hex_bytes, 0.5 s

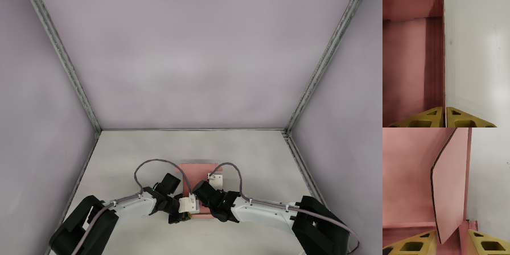R 93 782 382, -1 74 68, 100 3 -2, 20. L -2 815 301, 63 77 -1, 1 -1 -100, 1. Camera 861, 0 71 70, 100 -1 0

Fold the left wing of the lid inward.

8007FB7F58017EF7F5CAD8087FA7FD800809804FFF
